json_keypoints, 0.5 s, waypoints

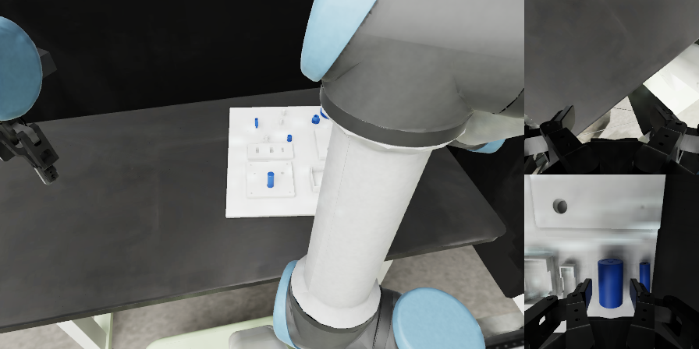R 421 -360 55, 0 0 -100, -17 -99 0, 44. L 324 251 303, 0 1 -100, -67 -74 -1, 85. Camera -111 2 703, 65 -14 -75, -22 -98 0
{"right": {"points": [420.9, -359.4, 174.7, 426.1, -328.4, 54.5, 415.3, -391.4, 54.8]}, "left": {"points": [324.1, 250.4, 422.6, 289.0, 212.2, 302.4, 359.2, 290.2, 302.9]}}

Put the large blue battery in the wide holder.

{"right": {"points": [420.0, -359.1, 158.6, 424.6, -330.0, 38.4, 415.0, -389.2, 38.7]}, "left": {"points": [324.1, 250.4, 422.6, 289.0, 212.2, 302.3, 359.2, 290.2, 302.8]}}
